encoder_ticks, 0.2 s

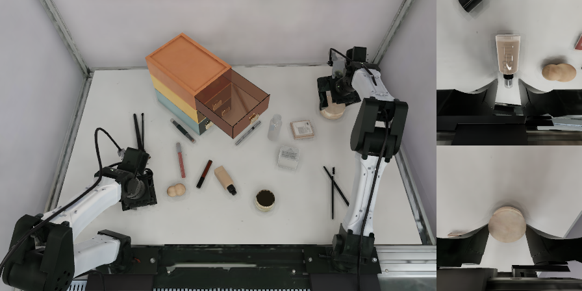R joints -9 140 117 -43 -8 -17, 536 -379 32, 43 7 -90, 16 -99 0, 84. L joints -16 66 27 -36 -9 -27, 171 267 24, 29 6 -95, 21 -98 1, 49. Camera -173 7 949, 51 3 -86, 0 -100 -3
1944,3637,3380,1559,1955,1858,84,1868,2795,2358,1637,1951,1742,49

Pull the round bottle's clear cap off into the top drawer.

1942,3635,3384,1557,1959,1857,85,1868,2795,2358,1637,1951,1742,46
